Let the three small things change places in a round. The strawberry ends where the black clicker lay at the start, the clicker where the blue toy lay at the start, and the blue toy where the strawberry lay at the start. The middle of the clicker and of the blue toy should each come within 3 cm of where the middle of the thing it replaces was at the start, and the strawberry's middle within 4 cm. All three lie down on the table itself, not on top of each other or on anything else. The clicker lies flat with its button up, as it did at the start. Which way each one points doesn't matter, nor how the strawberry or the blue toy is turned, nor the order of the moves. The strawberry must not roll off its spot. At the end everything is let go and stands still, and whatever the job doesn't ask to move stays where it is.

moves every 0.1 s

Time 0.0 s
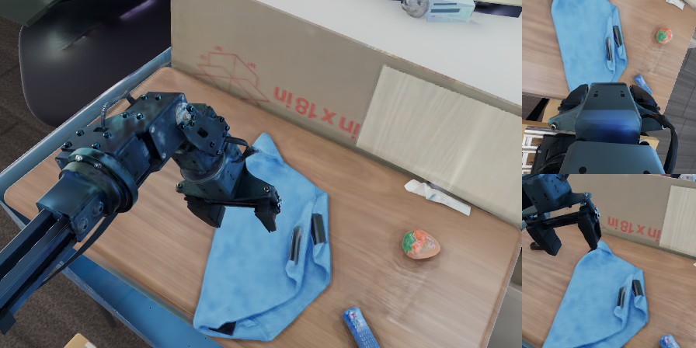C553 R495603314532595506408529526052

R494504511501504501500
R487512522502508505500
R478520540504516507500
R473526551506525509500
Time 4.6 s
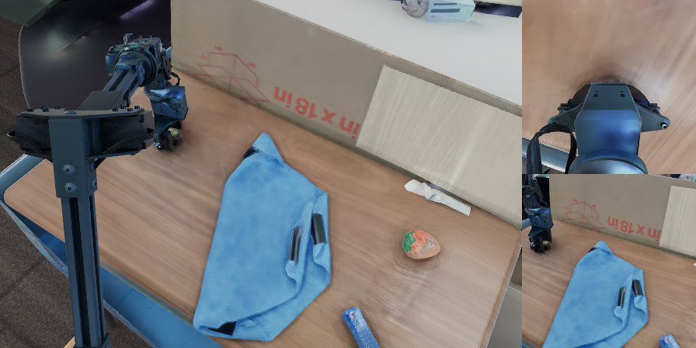C553 R461642378500600501515499599033

R500500500500500500461
R500500500500500500475
R500499500500500500475
R500500500500500500475
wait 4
R501484500
R502469501501500500490
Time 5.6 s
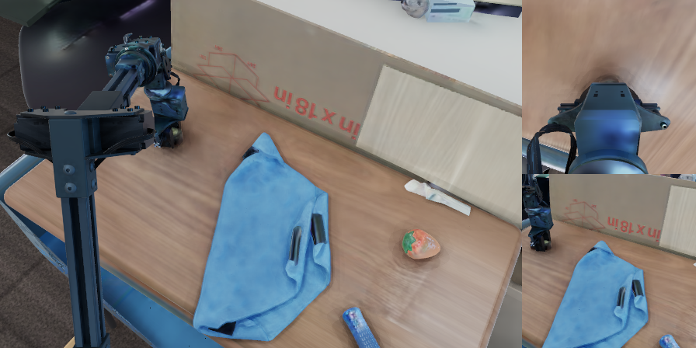C553 R461642378500600500515500599026

R518465493
R534464486501498500490
R554474479501499500490
R567486474501502500490
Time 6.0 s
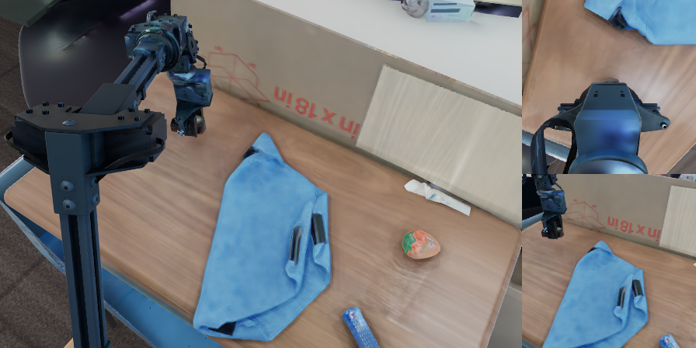C553 R475631372500600501513499599026

R570493472
R570496473
R570498473
R571499475
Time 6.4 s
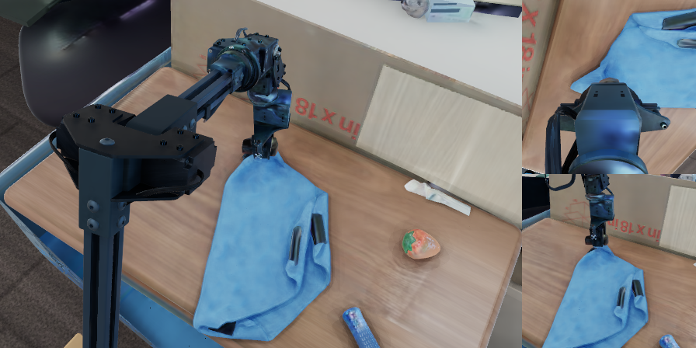C553 R502630361501600500513500599026

R570499472
R568500468499502501490
R565506471
R563514473
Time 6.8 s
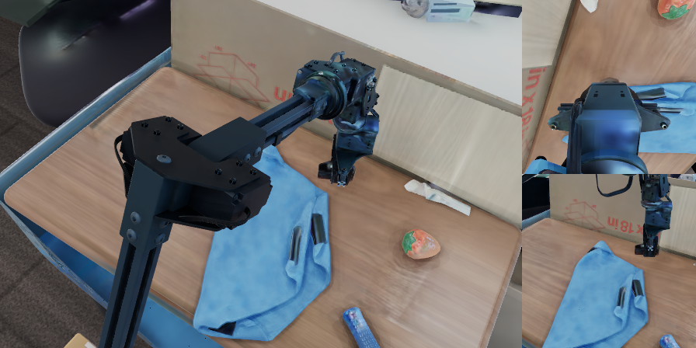C553 R529631350502600501513499599026

R544524482500502500490
R527529491501501499490
R512525496501500500490
R501520499500500501490
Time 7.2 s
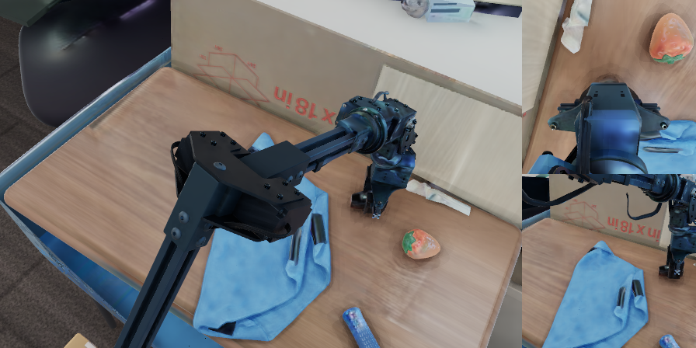C553 R538641346501600500515500599026

R499510500
R500504500
hold
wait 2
R499501501500499500527
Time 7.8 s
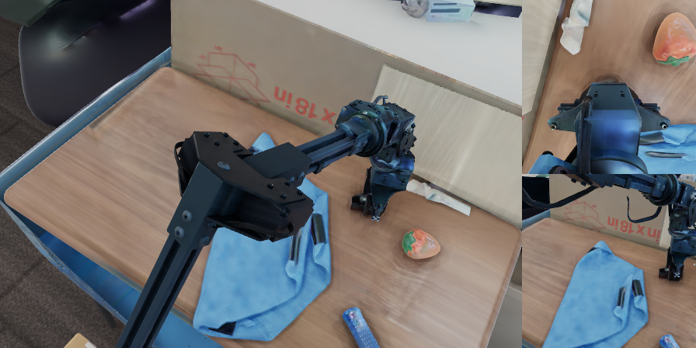C553 R538642346501600500515500599027

R499500501500499500527
R500485500500500500523
R502470500501500499506
R508462491501499499500
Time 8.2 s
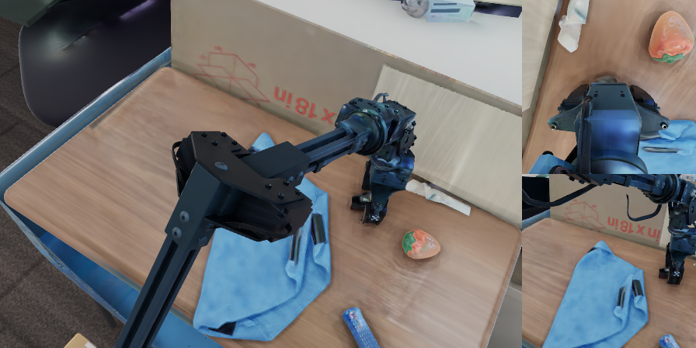C553 R538639345500600499514501599051

R515458482501498499500
R524469466501498499500
R530481454501498500500
R525490460
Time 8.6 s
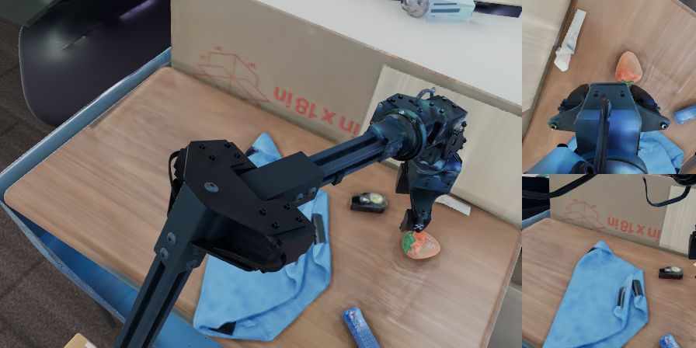C553 R548629333502600501509499600051

R518494469
R508497482
R501496495
R498496499
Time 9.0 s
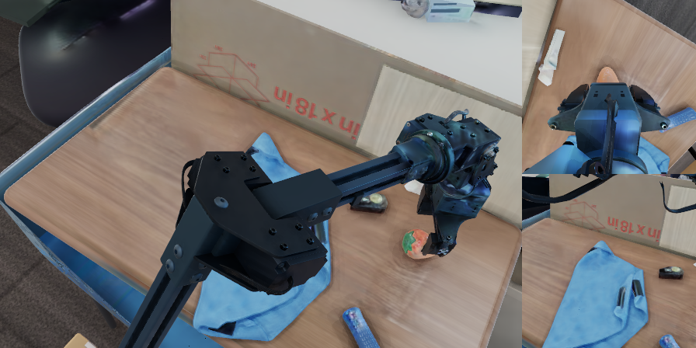C553 R552629327502600500511500599051

R497496500
R497496500
R498496500
R498498500
R499499500
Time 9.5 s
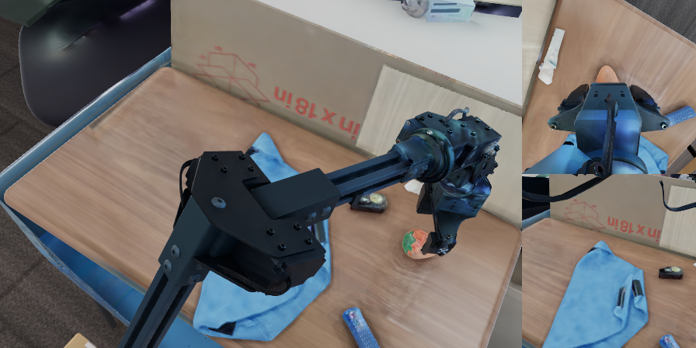C553 R551628327501600500511500599051

hold
hold
hold
R500511503500498500500
R501524504
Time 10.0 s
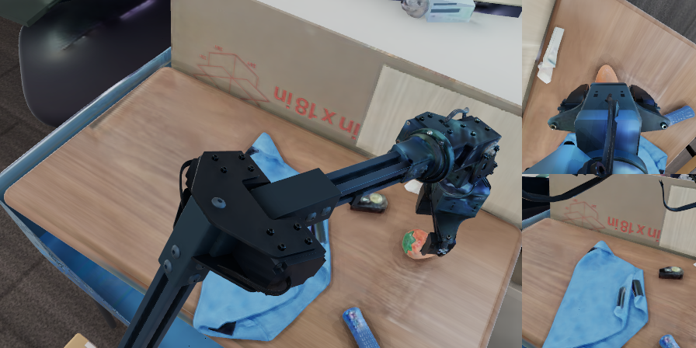C553 R551629327501600500510500599051

R500530504
R499532503
R499527502
R500520501
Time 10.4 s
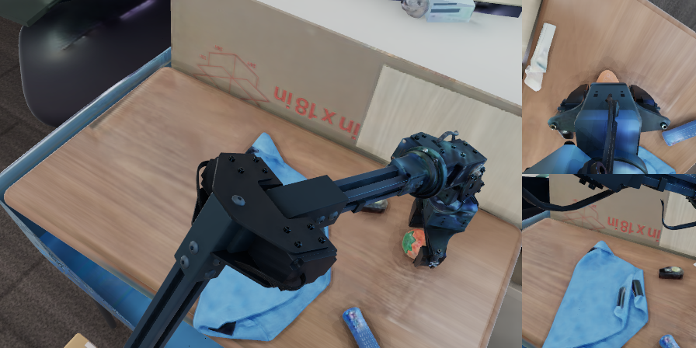C553 R551638327500600500509500600051

R500512501
R499507502
R500504502
R501505502
R501505502
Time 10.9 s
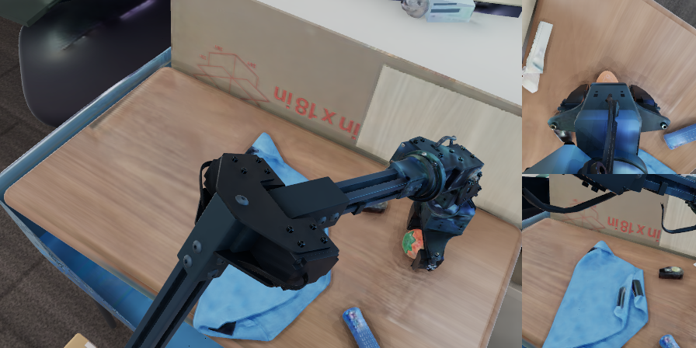C553 R551639327500600500509500600051

R500505502
R500503501
hold
hold
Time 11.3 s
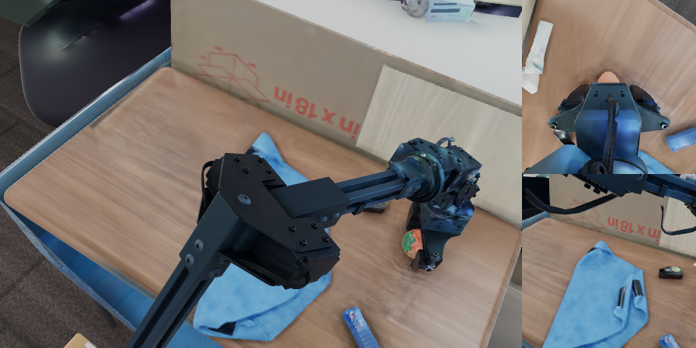C553 R551640328500600500509500600051

hold
hold
hold
R500500500500500500460
R500500500500500500460
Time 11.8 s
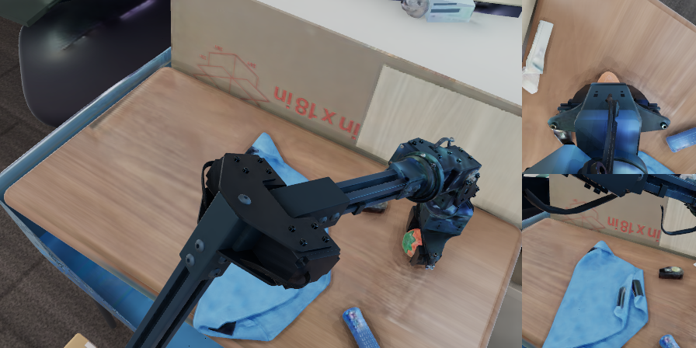C553 R551640328500600500509500600038

R500500500500500500461
R500500499500500500464
R500500499500500500464
R500500499500500500465
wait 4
R500485501
R500469501501500499490
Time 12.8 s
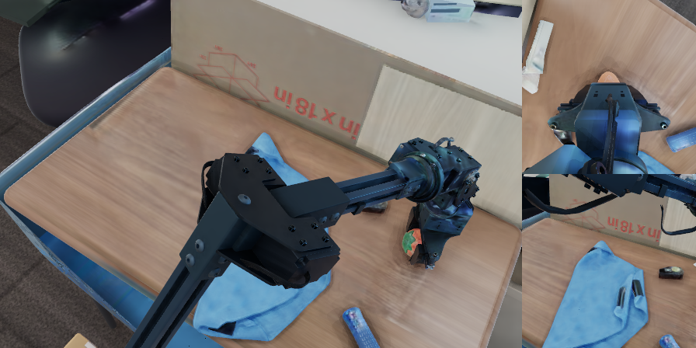C553 R551640327500600499509501600036

R485465509500500500490
R471465516500501500490
R455474527
R443484534501499499490
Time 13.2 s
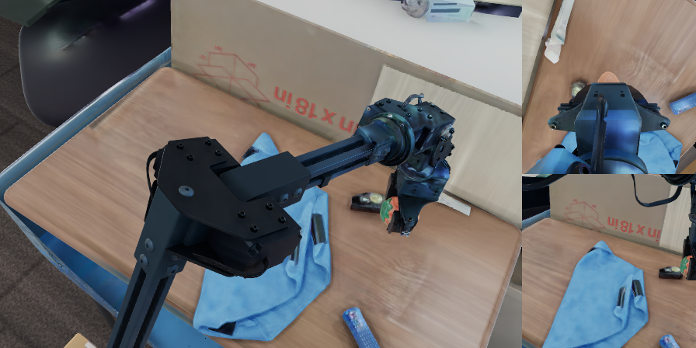C553 R539629334500600500511500599036

R437492535
R437495536
R438496535
R438496534500498500490
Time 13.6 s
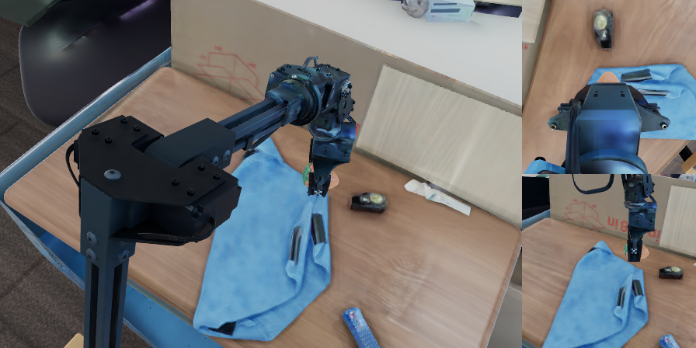C553 R514628348500600500512500599036

R439497533499497500490
R440500533498497499490
R440500533498497499490
R439498534499497499490
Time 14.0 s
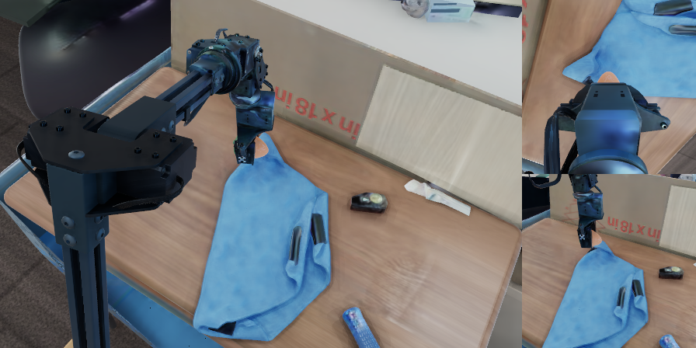C553 R491628361500600501511499599036

R439499534
R439500535
R442508532
R447517529
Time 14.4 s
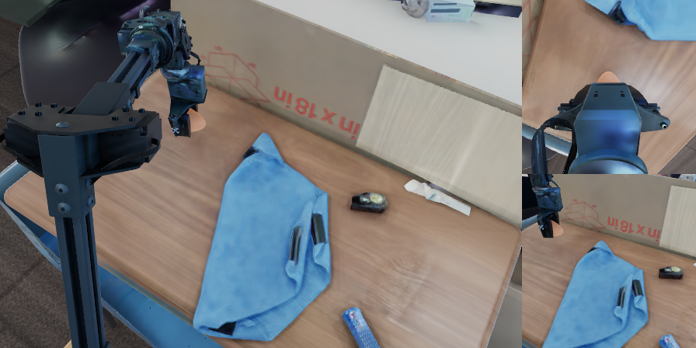C553 R468630375500600502510498599036

R463525519
R480528512500498499490
R492523505
R500518501
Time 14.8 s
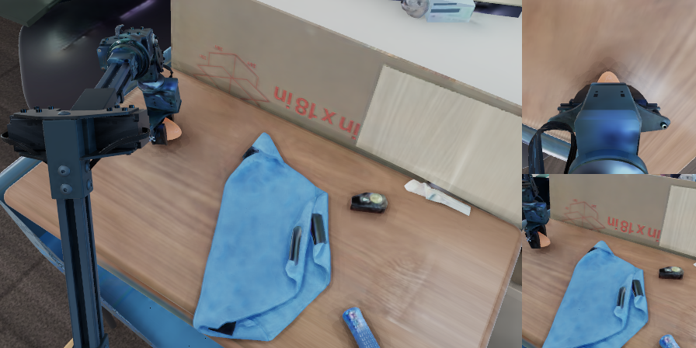C553 R459639379500600501508499600036

R502509499
R502502499
R502501500
R502501499
R503500500
R502501500
R501500500499501499517
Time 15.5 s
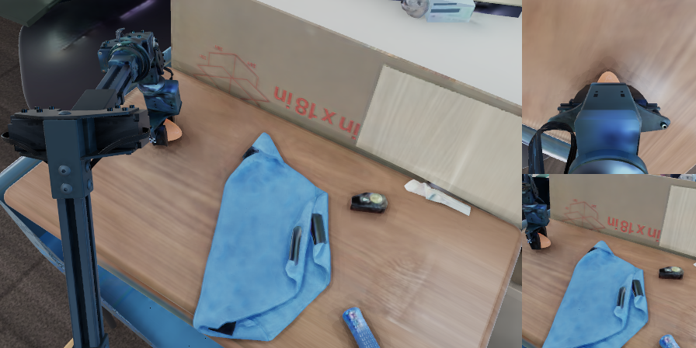C553 R459640379500600502508499600037

R501500500499500499517
R501500500499500500514
hold
hold
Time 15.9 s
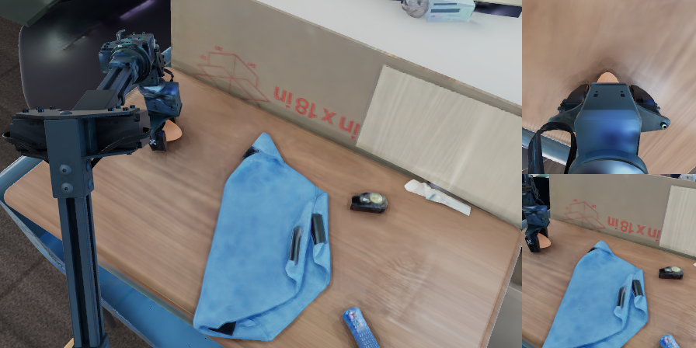C553 R459641379500600501509499600051

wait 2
R500484501501500500500
R499469502503499501500
R504466497502501501500
R511466491501504500500
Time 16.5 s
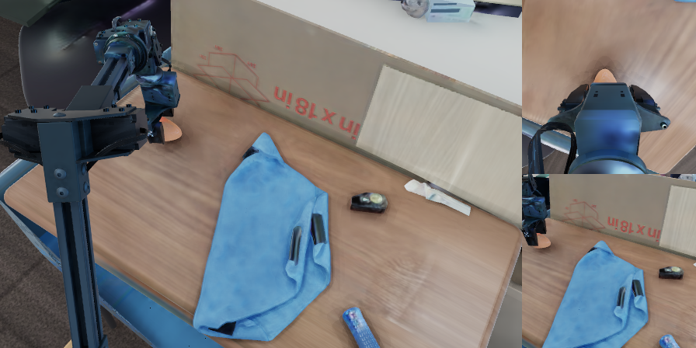C553 R459634377500600500509500600051

R523475478502508500500
R536484466503513500500
R545491456502518500500
R548494452501521500500
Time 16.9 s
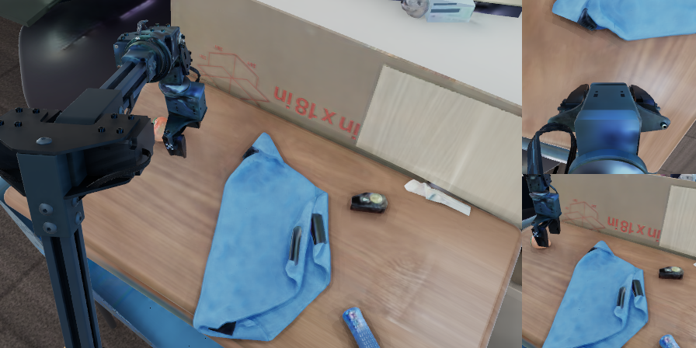C553 R473629363500600500526500596051

R547497450500524500500
R547498450501525499500
R548498450501526499500
R547499449501526499500
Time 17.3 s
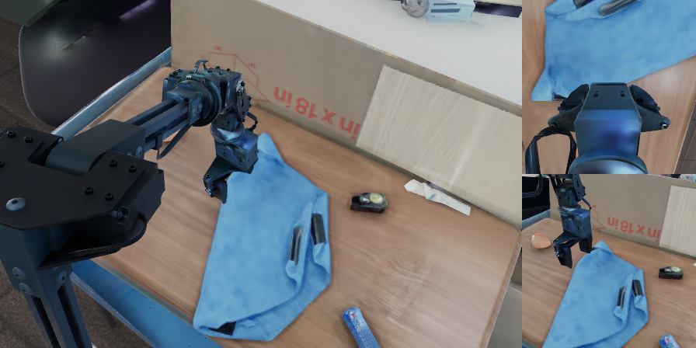C553 R491629344500600500557500582051

R548498450501527499500
R547498449501527499500
R547499449501524499500
R547500448501522499500
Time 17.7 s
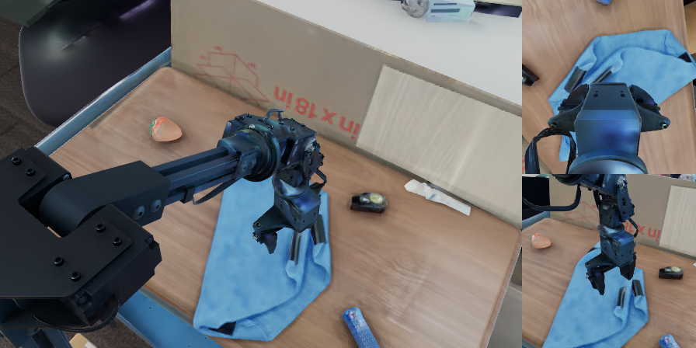C553 R509629325500600499581501559051

R545501453501519500500
R543502457502518500500
R533501467502513499500
R524500475502509499500
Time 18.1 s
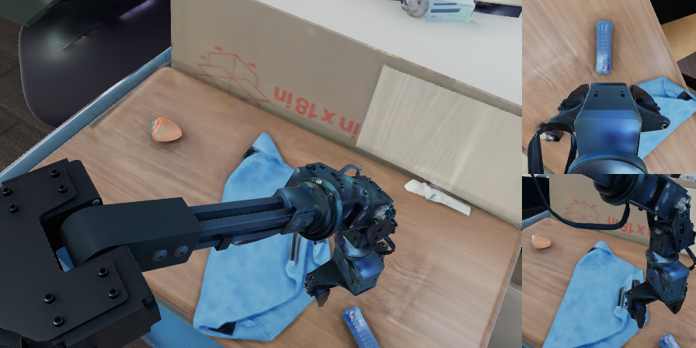C553 R523630308500600499591501542051

R514499489501504499500
R507499498
R503499501
R502499501
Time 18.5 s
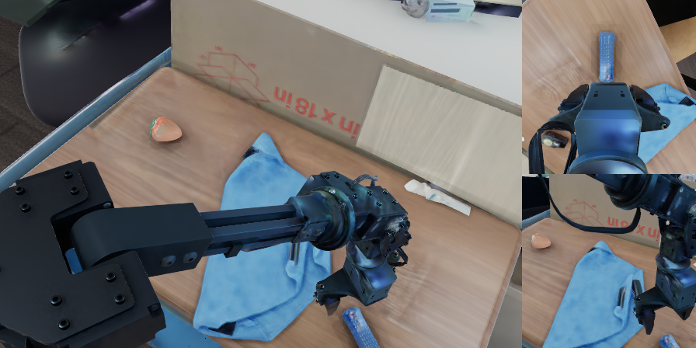C553 R525630307500600499591500540051

R502499501
R502499501
R502499501
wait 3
R503502491
R506504482500500501500
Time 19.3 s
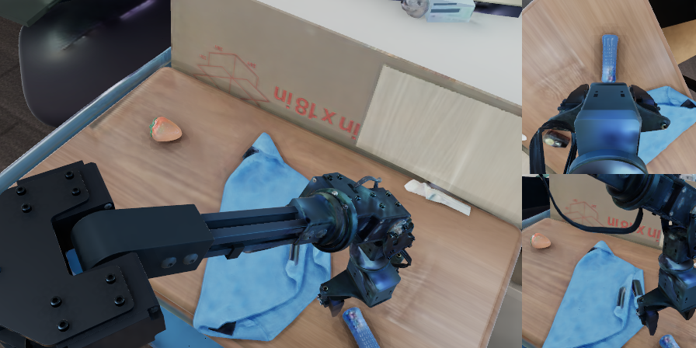C553 R527630305501600500591499542051

R508512475
R508520475
R503527483
R497530492499502503500
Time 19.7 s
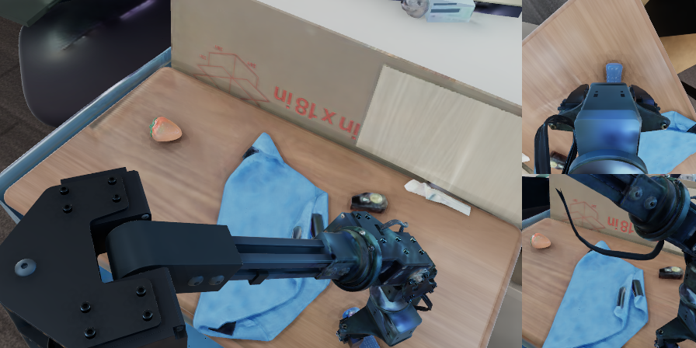C553 R531636298503600500591497541051

R494525497499501503500
R494519498
R495510499
R495506499
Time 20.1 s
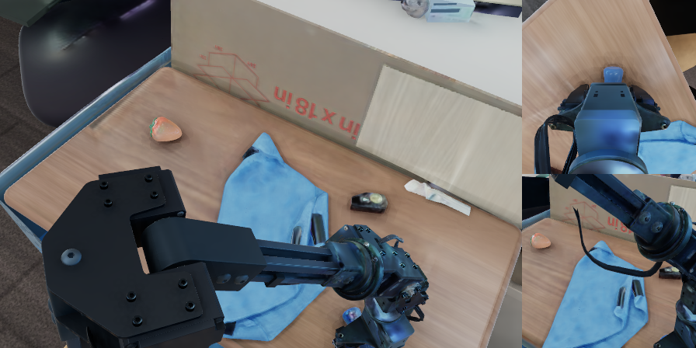C553 R531642298502600500591498540051

R497503499
R496503499
R496502499
R496502499
R497502499
R498501499
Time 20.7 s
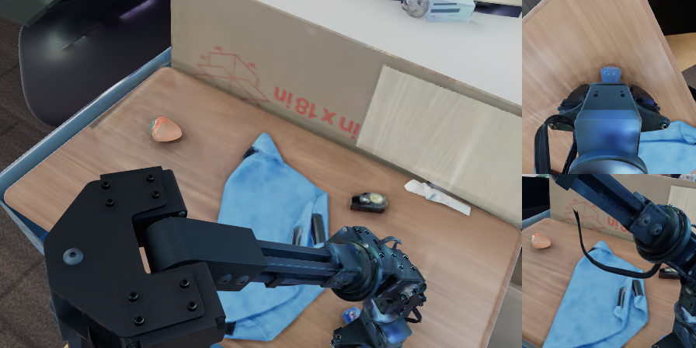C553 R530642298501600500592499540051

hold
hold
hold
R499501500500500500460
R500500500500500500460
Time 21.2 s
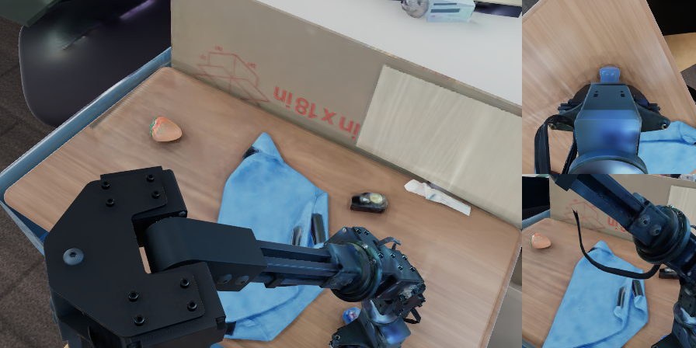C553 R530643298500600500592500540031

R500500500500500500462
R500500500500500500478
R500500500500500500478
R501499500501500500478
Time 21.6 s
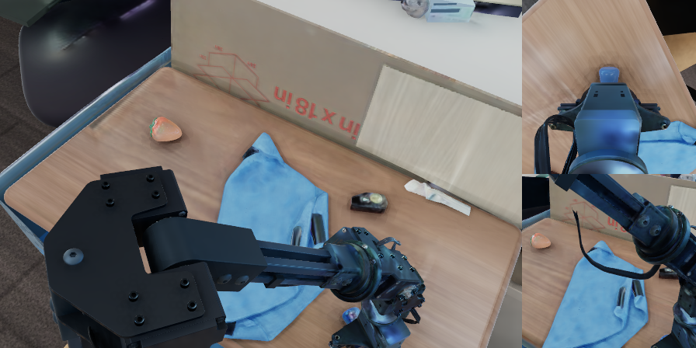C553 R530643298500600500592500540023

hold
hold
hold
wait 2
R502486502
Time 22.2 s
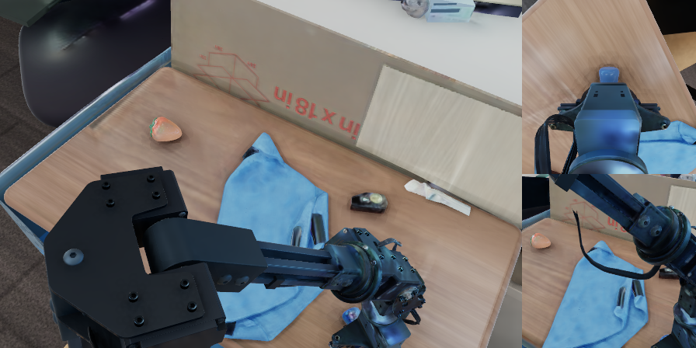C553 R530643298500600500592500540023

R502473504501499499490
R511473517500497500490
R523475530500496499490
R533486544500493499490
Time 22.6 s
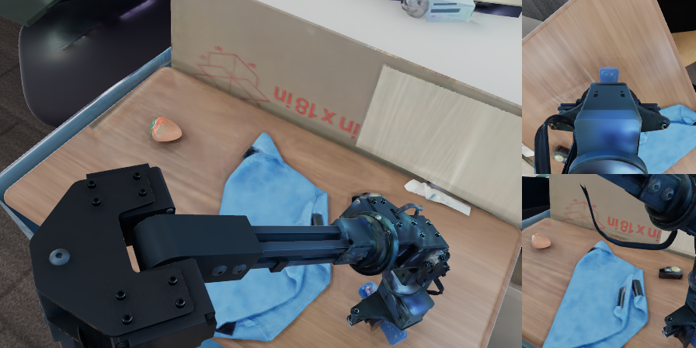C553 R535633304500600501590500543023

R538495551498490499490
R539504553498490499490
R536511553499491499490
R525519538500494499490
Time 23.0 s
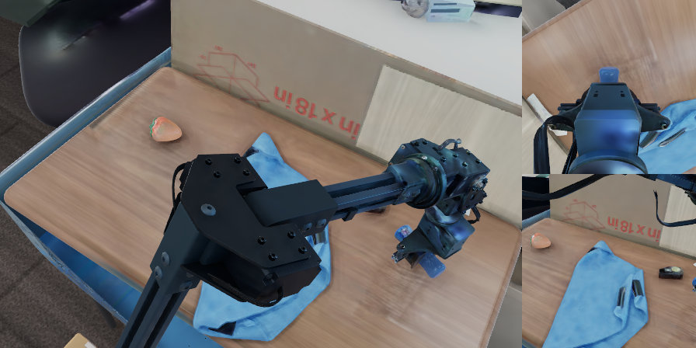C553 R550635324500600501585499553023

R516525524500497499490
R506522510
R500518503499499500490
R499508502
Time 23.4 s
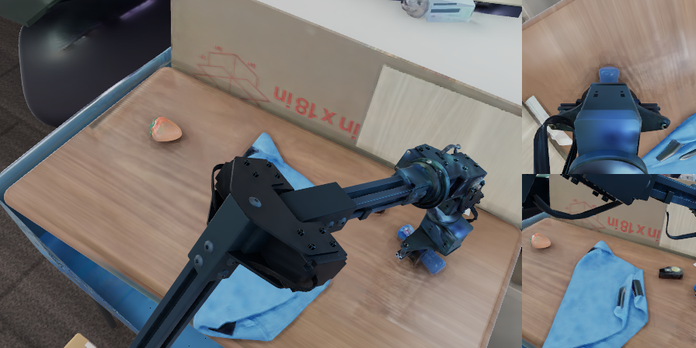C553 R552642327500600501584500554023

R500502502
R499500502
R499501502
R499501502
hold
R499500502
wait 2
R500500501500500500530
R500500500500500500530
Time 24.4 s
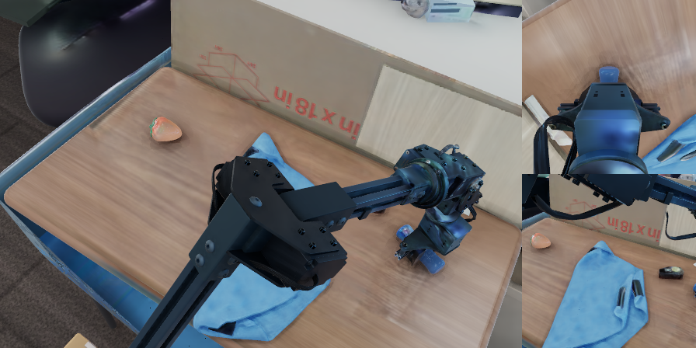C553 R552643328500600501584500554036

R501485500500500500525
R503468498501501499507
R498468505501489499500
R495471513502477498500
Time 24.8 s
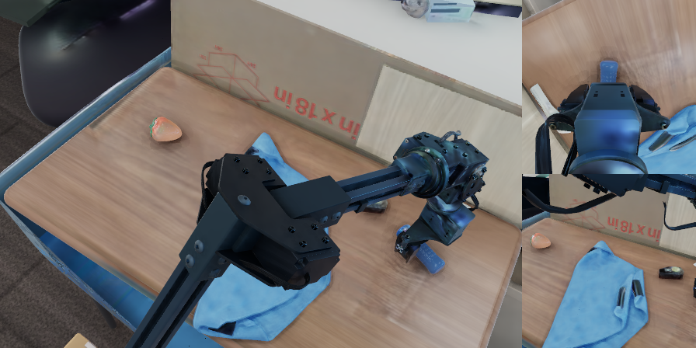C553 R551637329499600501578500562051

R489481520501466499500
R485489524500461500500
R484495525500461500500
R484500524499463500500
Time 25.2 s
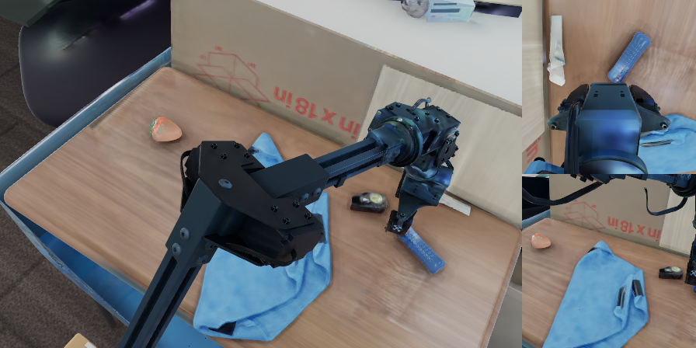C553 R544634338499600501534499594051

R487501520499472501500
R490499516499480500500
R495499508499490500500
R500498501
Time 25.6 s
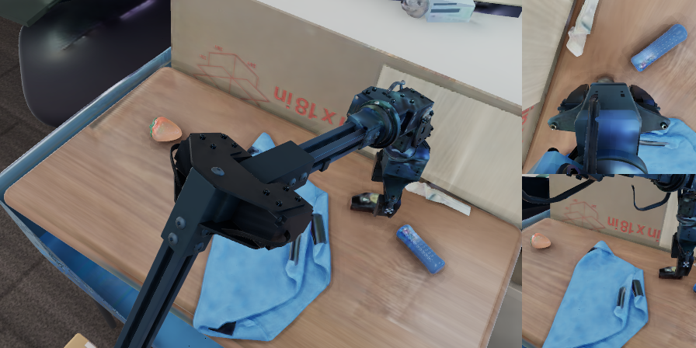C553 R540635345499600501511499599051

R502497498
R503497497
R504497497
R503498498
R502498498
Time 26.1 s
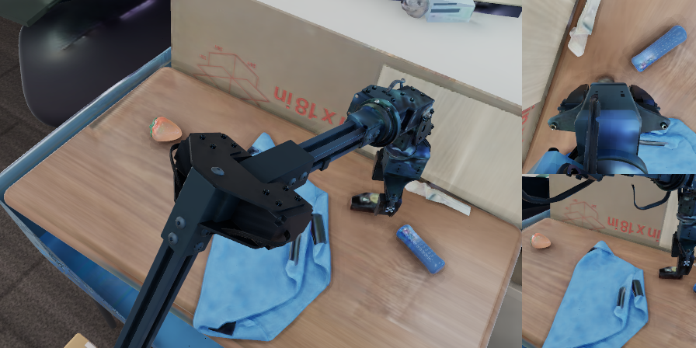C553 R540634345499600501511499599051

R501499498
hold
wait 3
R495505505500501500500
R491511510500502499500
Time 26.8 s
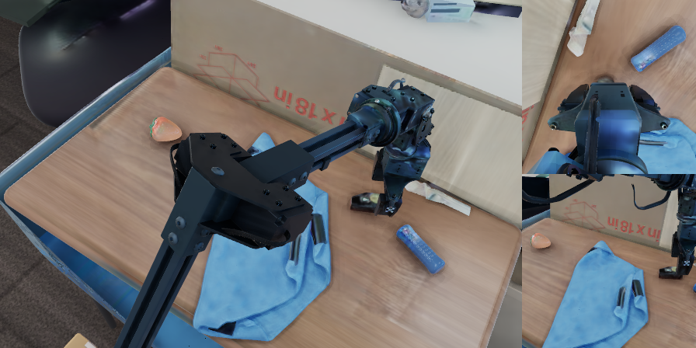C553 R540634345499600500511500599051

R493518508
R495523505
R497520501
R498517499
